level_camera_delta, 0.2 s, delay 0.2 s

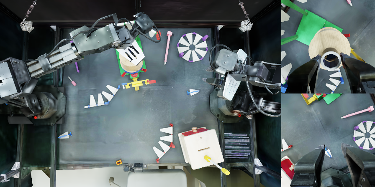R 245 556 117, -48 85 21, 39 -1 92, 30. L -27 623 224, 20 96 18, 66 0 -75, 36. Camera 857, 2 100 9, 100 -2 0

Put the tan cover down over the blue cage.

R500500500500500500499 L499513501500499500464
